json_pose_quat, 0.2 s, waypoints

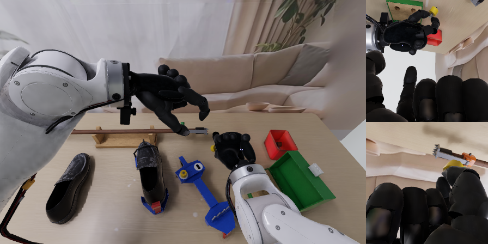R 458 -117 196, 47 44 -76, -88 27 -39, 6, tips -2 -143 196, 14 -153 193, -4 -124 119, -5 -129 104, 21 -117 96. L 393 -28 378, -44 -54 -72, 72 -69 8, 39, tips -24 134 205, 0 175 196, -4 128 108, 4 136 94, 15 128 80. Camera 161 -10 622, 70 1 -72, 0 -100 -1
{"right": {"position": [0.458, -0.117, 0.196], "rotation": [0.343, -0.606, 0.718, 0.018], "gripper": 0.006, "thumb": [-0.002, -0.143, 0.196], "index": [0.014, -0.153, 0.193], "middle": [-0.004, -0.124, 0.119], "ring": [-0.005, -0.129, 0.104], "little": [0.021, -0.117, 0.096]}, "left": {"position": [0.393, -0.028, 0.378], "rotation": [0.179, 0.858, 0.352, -0.329], "gripper": 0.039, "thumb": [-0.024, 0.134, 0.205], "index": [0.000, 0.175, 0.196], "middle": [-0.004, 0.128, 0.108], "ring": [0.004, 0.136, 0.094], "little": [0.015, 0.128, 0.080]}}

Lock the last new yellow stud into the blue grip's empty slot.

{"right": {"position": [0.471, -0.072, 0.226], "rotation": [0.399, -0.610, 0.684, 0.019], "gripper": 0.000, "index": [0.013, -0.153, 0.194], "middle": [-0.004, -0.123, 0.120]}, "left": {"position": [0.423, 0.006, 0.383], "rotation": [0.197, 0.834, 0.362, -0.365], "gripper": 0.043, "thumb": [-0.023, 0.134, 0.205]}}
